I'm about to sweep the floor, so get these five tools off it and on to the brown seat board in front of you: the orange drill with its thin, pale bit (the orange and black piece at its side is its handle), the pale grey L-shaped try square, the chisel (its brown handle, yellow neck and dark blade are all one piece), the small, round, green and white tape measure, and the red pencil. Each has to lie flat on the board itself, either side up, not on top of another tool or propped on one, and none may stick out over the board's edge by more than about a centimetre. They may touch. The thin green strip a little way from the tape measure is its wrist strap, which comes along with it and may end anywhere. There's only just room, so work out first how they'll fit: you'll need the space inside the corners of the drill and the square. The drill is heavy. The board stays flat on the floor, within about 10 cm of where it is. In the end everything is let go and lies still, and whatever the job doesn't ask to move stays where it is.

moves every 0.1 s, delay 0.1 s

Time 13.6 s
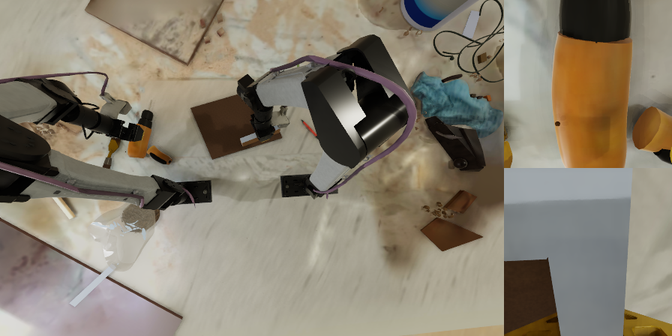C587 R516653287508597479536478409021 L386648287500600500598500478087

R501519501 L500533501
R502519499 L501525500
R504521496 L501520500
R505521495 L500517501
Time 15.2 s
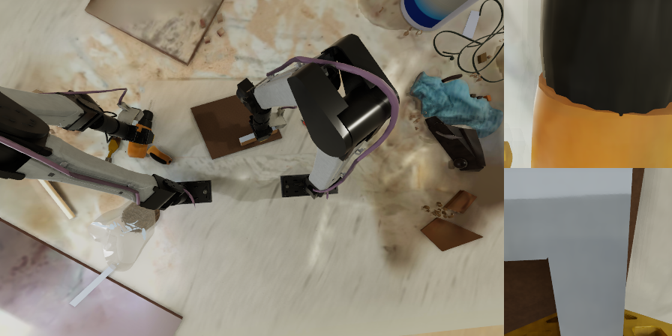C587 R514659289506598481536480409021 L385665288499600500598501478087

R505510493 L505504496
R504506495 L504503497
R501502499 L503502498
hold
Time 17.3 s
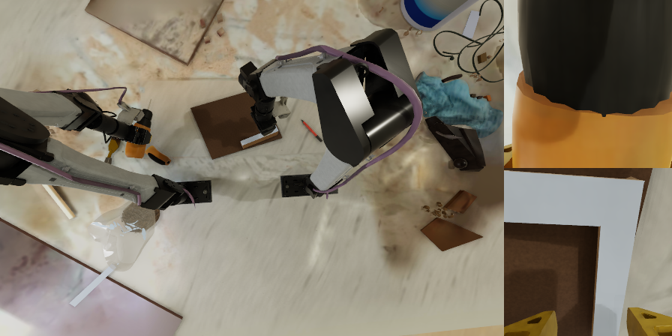C587 R517648295506598484548483414038 L388660287500600499597500476063

R542485536503443499500 L552459530503516501490
R541489539504439500500 L561467529502517499490
R539490542504436502500 L562472527501517499490
R536491546506435504500 L560474528502516499490
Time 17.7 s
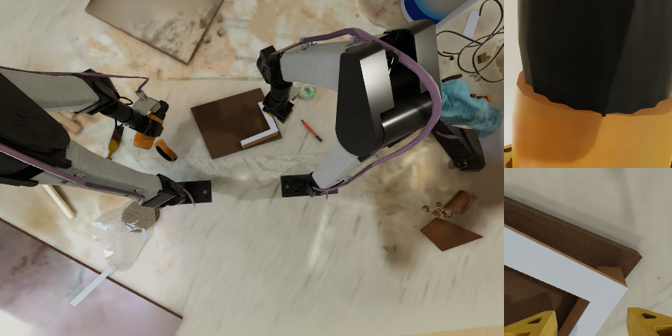C587 R531646304513598487582482446038 L405655295499600498590500456063

R534491551507434506500 L558472530504516500490
R533493553507434506500 L557472533505516500490
R533494554507433506500 L558472535506516500490
R532497553506433506500 L558473538506516499490
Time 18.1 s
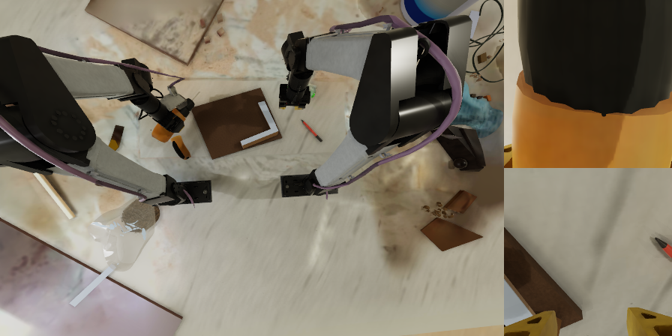C587 R544645315511599495599489498038 L426655301499600496577498436063

R533503550503433505500 L558475541506516499490
R532506548501433505500 L559479542505516499490
R530507546500433505500 L559481539504516498490
R529507545500433506500 L559481536503515498490
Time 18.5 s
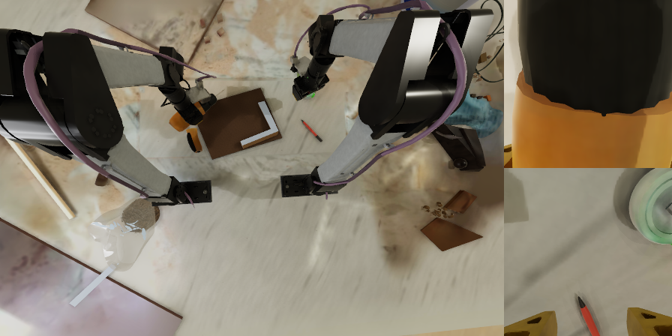C587 R558646329508600500584494553038 L446655311498600498561500421063

R525507539499438505500 L551480531503513498490
R522508532498444505500 L543479527503511498490
R513508521498456504500 L530478522503507498490
R506507513498466504500 L521477517503505498490
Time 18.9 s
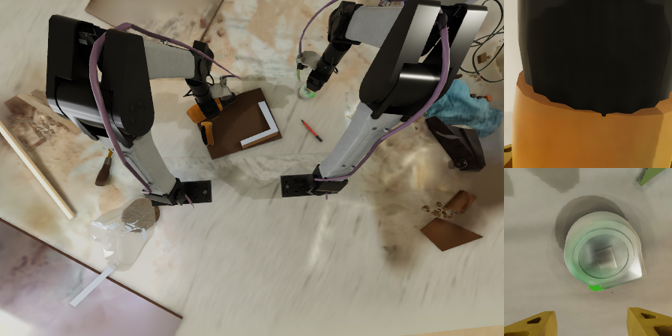C587 R569649341504600501545497589038 L462658318498600499547500412063

R499504506499478503500 L511475514503502498490
R495502505500486503500 L507473512503501498490
R494501504501492503500 L505471513503500498490
R494501505501495503500 L506471515504500498490
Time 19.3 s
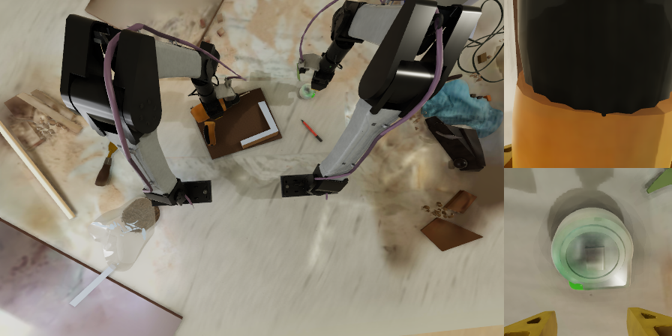C587 R571650342503600499526500597038 L464659318498600497545498411063

R495501505501497503500 L506471516505500498490
R495501505501498503500 L506471516505500498490
R495501505501498502500 L505473514505500498490
R496501503 L504477511505500498490
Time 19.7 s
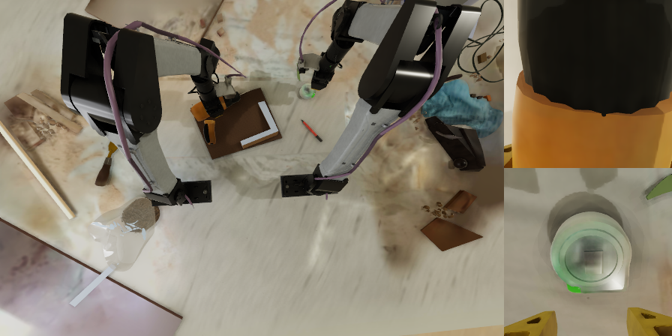C587 R571650343502600500523500597038 L464657319498600497545498411063

R498500502 L503482506504500498490
L502485503503500498490
L502490503
L502495503
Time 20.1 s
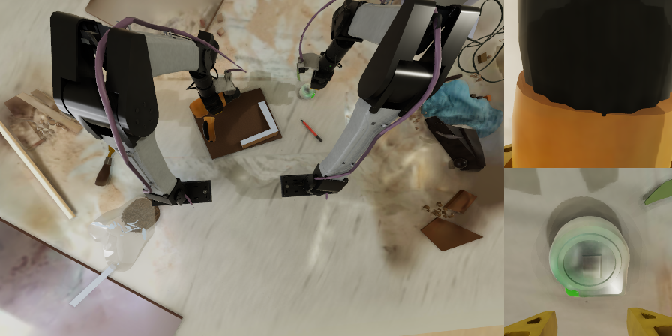C587 R570650344501600500523500597038 L465653321499600500545500411063

L502500503
L502502502
L501502502
L501502502
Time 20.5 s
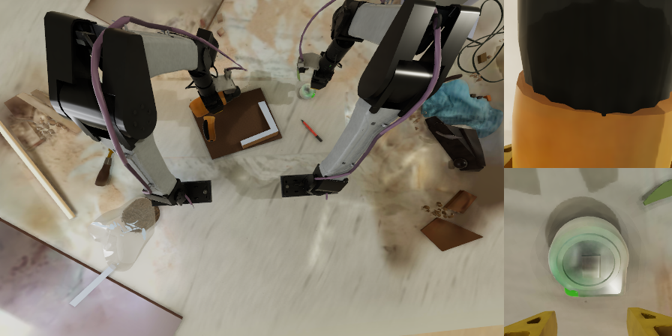C587 R570650344501600500523500597038 L465652321500600500545500411063

L501502502
L501502502
L500502502
hold
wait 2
